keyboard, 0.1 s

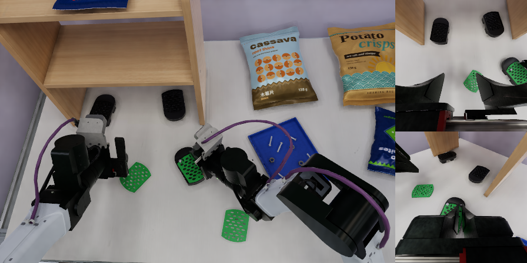R -74 802 358, -70 22 68, 70 1 72, 6. L -290 768 340, 6 59 81, 100 1 -8, 83. Camera 852, -7 88 46, 100 8 0

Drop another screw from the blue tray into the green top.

R> r1 x6
